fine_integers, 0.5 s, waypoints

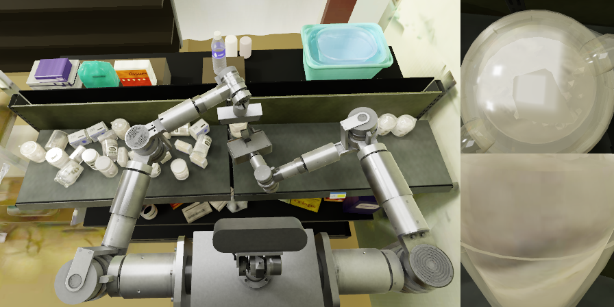R 557 17 112, 91 33 -24, 34 -94 1, 80. L 561 19 151, 34 2 -94, 9 -100 1, 73. Camera -47 39 1086, 45 1 -89, -2 -100 -2
55746,1671,11168,-22856,-4098,-17906,7986,56123,1872,15144,-30838,-1426,-5346,7333

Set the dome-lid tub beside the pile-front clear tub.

56024,1735,10991,-22881,-4000,-17839,6369,56081,1852,15141,-30820,-1290,-5380,6794
